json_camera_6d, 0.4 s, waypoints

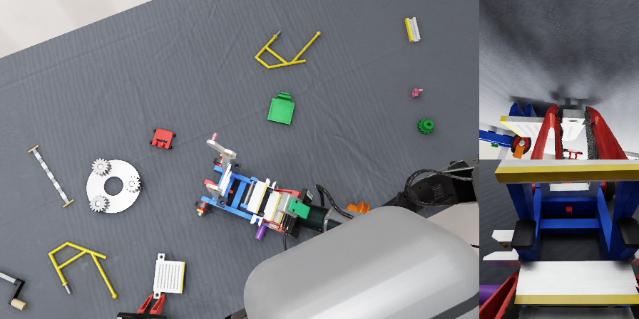R 80 115 872, -81 -19 55, 37 -90 23, 72. L -197 331 848, 14 -33 93, -99 -2 15, 16. Camera 923, 0 -23 -97
{"right": {"position": [0.080, 0.115, 0.872], "rotation": [-0.455, -0.391, -0.800, 0.367, -0.901, 0.232], "gripper": 0.072}, "left": {"position": [-0.197, 0.331, 0.848], "rotation": [0.034, 0.944, 0.327, -0.989, -0.015, 0.147], "gripper": 0.016}}

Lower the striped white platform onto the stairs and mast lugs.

{"right": {"position": [0.080, 0.115, 0.872], "rotation": [-0.456, -0.392, -0.799, 0.368, -0.900, 0.232], "gripper": 0.031}, "left": {"position": [-0.171, 0.276, 0.705], "rotation": [0.003, 0.946, 0.324, -0.989, -0.045, 0.141], "gripper": 0.000}}
